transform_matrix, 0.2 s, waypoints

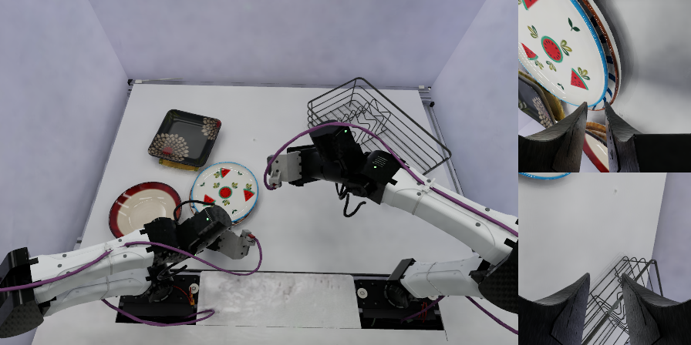R 279 -50 210, 54 54 -65, 73 8 68, 32. L 169 190 61, 56 -25 -79, -76 21 -61, 17. Camera -155 44 851, 52 1 -85, 3 -100 0
right matrix: -0.420 0.731 0.538 0.279 0.837 0.083 0.541 -0.050 0.351 0.677 -0.647 0.210; gripper: 0.032
left matrix: -0.321 -0.762 0.563 0.169 -0.945 0.214 -0.249 0.190 0.069 -0.611 -0.788 0.061; gripper: 0.017

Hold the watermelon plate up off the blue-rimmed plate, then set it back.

right matrix: -0.420 0.728 0.543 0.279 0.838 0.081 0.539 -0.050 0.348 0.681 -0.644 0.211; gripper: 0.031
left matrix: -0.348 -0.749 0.564 0.171 -0.935 0.235 -0.265 0.186 0.066 -0.620 -0.782 0.059
